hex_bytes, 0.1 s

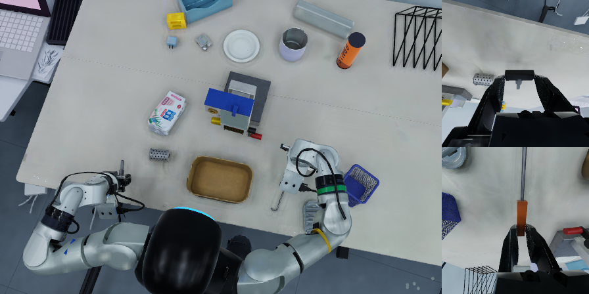R 194 1066 278, 4 99 15, -93 -2 36, 13. L -275 1080 233, 11 91 39, -99 11 4, 45. Camera 1130, 0 96 28, 100 0 0

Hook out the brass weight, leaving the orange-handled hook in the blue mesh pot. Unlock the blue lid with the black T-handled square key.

77981975B80E6A67DBFFF78F6D67EF88481282596A
